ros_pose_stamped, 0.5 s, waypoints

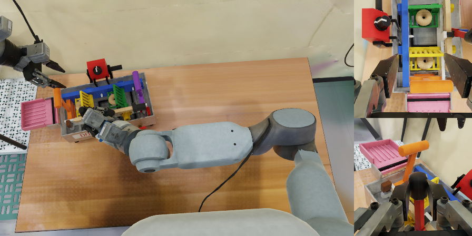R 451 291 208, 59 70 -41, 81 -52 28, 22. L 539 346 261, 7 -48 -88, -99 -16 1, 55. Camera 101 26 965, 38 -2 -92, -6 -100 0
right_pose: {position: {x: 0.4511, y: 0.2911, z: 0.2083}, orientation: {x: -0.696, y: -0.467, z: -0.524, w: 0.149}}
right_gripper: {position: 0.0216}
left_pose: {position: {x: 0.5386, y: 0.3458, z: 0.2611}, orientation: {x: 0.739, y: -0.626, z: 0.188, w: 0.163}}
left_gripper: {position: 0.0552}

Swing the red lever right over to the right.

right_pose: {position: {x: 0.4614, y: 0.2365, z: 0.2162}, orientation: {x: -0.669, y: -0.351, z: -0.583, w: 0.299}}
right_gripper: {position: 0.0151}
left_pose: {position: {x: 0.5385, y: 0.3458, z: 0.2611}, orientation: {x: 0.739, y: -0.626, z: 0.188, w: 0.162}}
left_gripper: {position: 0.0560}
